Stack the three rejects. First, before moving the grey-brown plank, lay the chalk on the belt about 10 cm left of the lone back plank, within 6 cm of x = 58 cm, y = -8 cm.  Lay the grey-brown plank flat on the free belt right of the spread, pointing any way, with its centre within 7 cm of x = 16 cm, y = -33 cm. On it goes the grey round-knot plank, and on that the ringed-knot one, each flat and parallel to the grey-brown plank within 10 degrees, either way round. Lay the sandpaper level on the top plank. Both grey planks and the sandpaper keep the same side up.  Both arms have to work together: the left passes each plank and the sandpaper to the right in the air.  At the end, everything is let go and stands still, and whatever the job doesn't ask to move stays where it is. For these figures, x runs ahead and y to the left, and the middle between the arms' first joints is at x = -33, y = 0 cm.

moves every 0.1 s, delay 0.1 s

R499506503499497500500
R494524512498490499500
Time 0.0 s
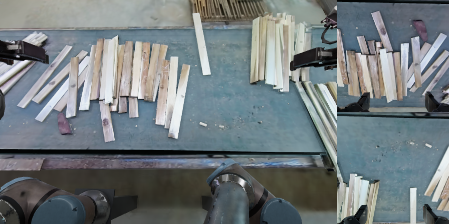C565 R589591325499589546400499500087 L406587328499587549400499499087

R484552523496480497500
R469585533494468496500
R449617537492456494500
R454600529493463495500
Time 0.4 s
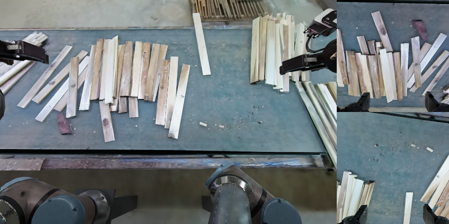C565 R586601330494590543401500485087 L406587328499587549400499499087

R436618522492456495500
R450588513494467496500
R433607503493460496500
R418622489493454495500
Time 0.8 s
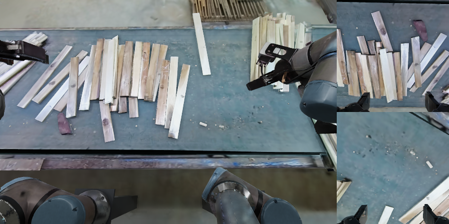C565 R573627337485593534412502453087 L406587328499587549400499499087

R431600487494462496500
R422608473494458495500
R423603461494458496500
R440580465495467497500
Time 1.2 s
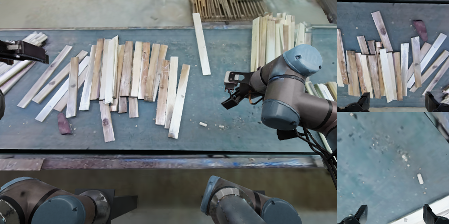C565 R556653334479595522432502426087 L406587328499587549400499499087

R445572461496469497500
R459554467497476498500
R472537475498484498500
R483523484499490499500
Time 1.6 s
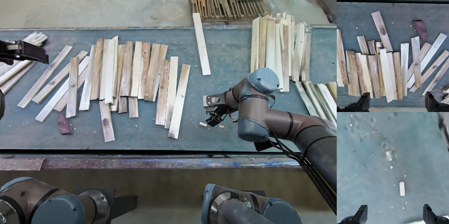C565 R542671326476596513454500411087 L406587328499587549400499499087

R491512491499495499500
R495506495
R498503498
R499502499
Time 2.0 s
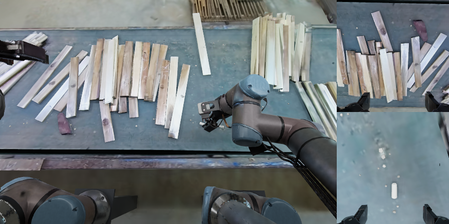C565 R539675323476597510460500408087 L406587328499587549400499499087

hold
hold
hold
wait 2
R499505501500499500460
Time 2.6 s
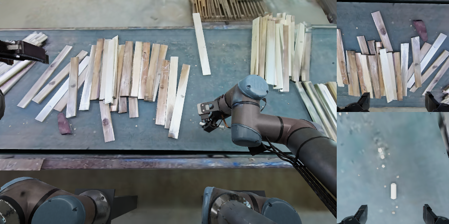C565 R539676322477597510460500408087 L406587328499587549400499499087

R498510502500499500460
R498511502500499500460
R497514502
R497514502500499500462
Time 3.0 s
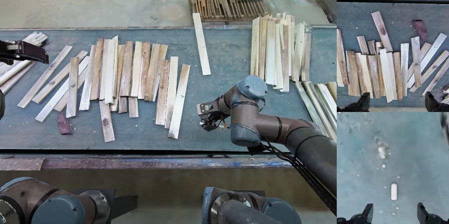C565 R538678323477597510461500408064 L406587328499587549400499499087

R497515502500499500477
R497514502500500500487
R498514501500500500487
R498513501
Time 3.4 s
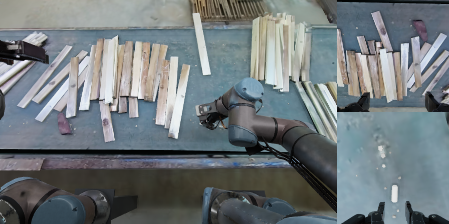C565 R538681323477597510461500408035 L406587328499587549400499499087

R499512501
R499511501
R499510501
R499509500
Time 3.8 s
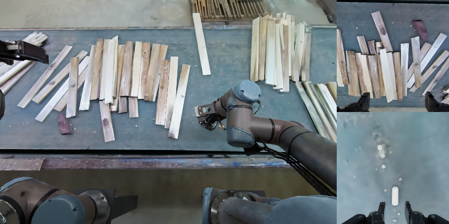C565 R537684323477597510461500408034 L406587328499587549400499499087

R499508500
R499507500
R499506500
R500506500
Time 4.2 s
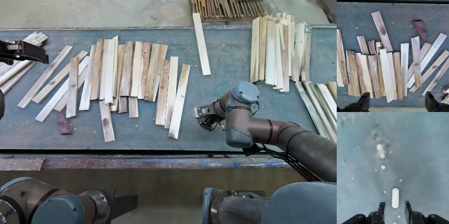C565 R537686324477597510461500408034 L406587328499587549400499499087

R500505500
R500505500
R500505500
R500504500
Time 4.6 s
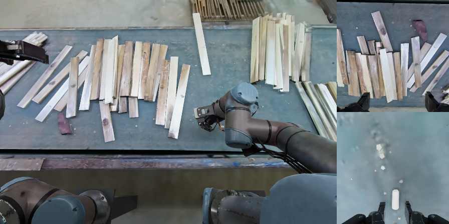C565 R537687324477597510461500408034 L406587328499587549400499499087

R500504500
R500504500
R500504500
R500504500
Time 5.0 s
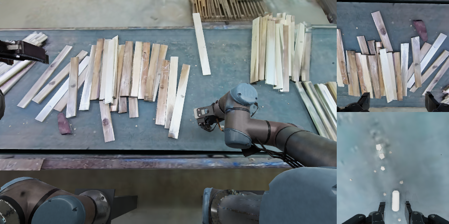C565 R537688324477597510461500408034 L406587328499587549400499499087

R500504500
R500504500
R500504500
R500503500
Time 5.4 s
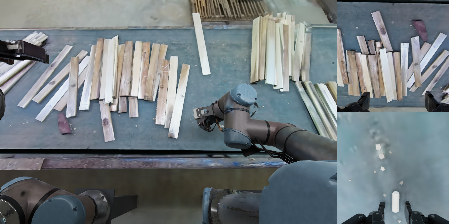C565 R537689324477597510461500408034 L406587328499587549400499499087

R500502500
hold
hold
hold
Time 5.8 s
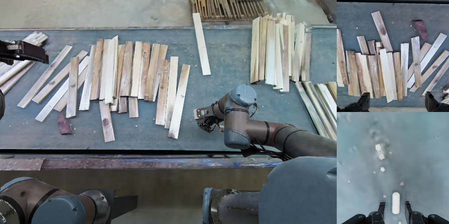C565 R537690324477597510461500408034 L406587328499587549400499499087

hold
R500501500
R500503500
R500504500
R500505500
R500504500
R500503500
R500502500500500500466
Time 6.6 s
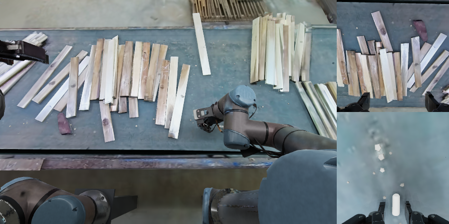C565 R537691324477597510461500408034 L406587328499587549400499499087

R500501500500500500466
R500500500500500500466
hold
R500500500500500500481
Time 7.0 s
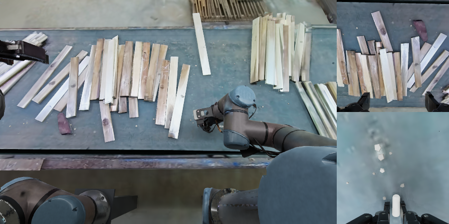C565 R537691324477597510461500408015 L406587328499587549400499499087

R500500500500500500488
R500500500500500500488
R500500500500500500488
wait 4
R500495500
R500490500
R500484500
R500479501
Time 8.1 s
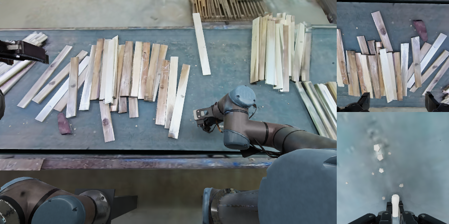C565 R537691323477597509461500408011 L406587328499587549400499499087

R500483501
R500483501
R500484501
R500487501
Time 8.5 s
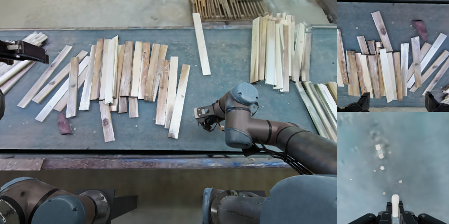C565 R537687323477597509461500408011 L406587328499587549400499499087

R500491501
R500494501
R500496501
R500498501
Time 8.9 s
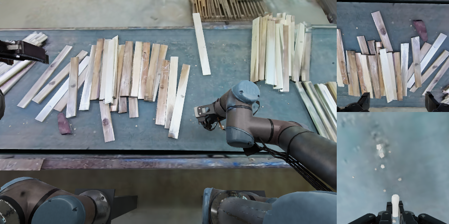C565 R537684323477597509461500408011 L406587328499587549400499499087

R500498501
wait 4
R501500503
R501498510500501500490
R503495522500503500490
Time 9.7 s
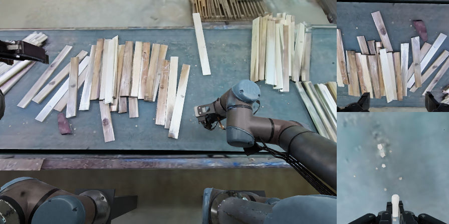C565 R537684324477597510461500408011 L406587328499587549400499499087

R504492537499506500490
R505488553499509499490
R506485569498512499490
R506483584498515498490
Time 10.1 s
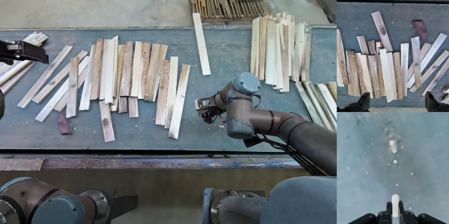C565 R538682332477597511457500410011 L406587328499587549400499499087

R505482597498517498490
R504483608498519498490
R501484616498521498490
R498486623499523498490
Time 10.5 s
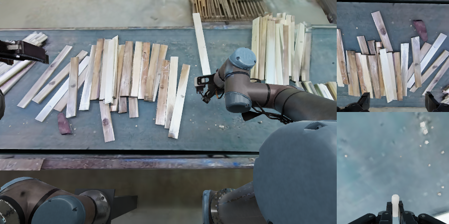C565 R539677354480597512445500416011 L406587328499587549400499499087

R495489627499524499490
R491493630499525499490
R488497630500526499490
R484501627500526499490
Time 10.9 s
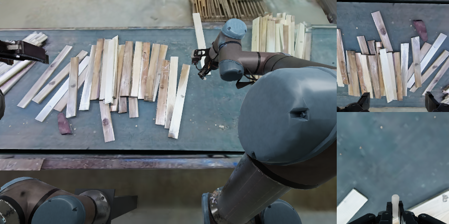C565 R539673385484598515430500429011 L406587328499587549400499499087

R480505623501526499490
R477509617501526500490
R474512610501526500490
R472516601501525501490
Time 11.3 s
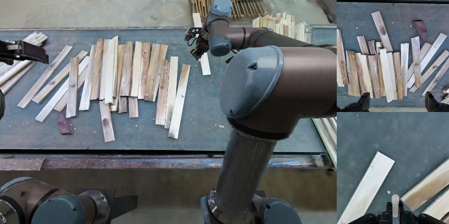C565 R534673415489598519416501445011 L406587328499587549400499499087

R471518591501524501490
R471520581502522501490
R472521571502521501490
R473521560502519501490
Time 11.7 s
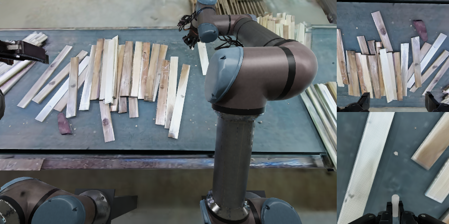C565 R527677438492597522407501464011 L406587328499587549400499499087

R476520550502517501490
R479518540501514501490
R483516531501511501490
R488513521501508501490
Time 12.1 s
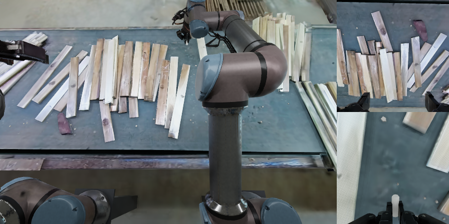C565 R521681451495597525403500477011 L406587328499587549400499499087

R492510513500505501490
R495507507500503500490
R498506503
R499505501
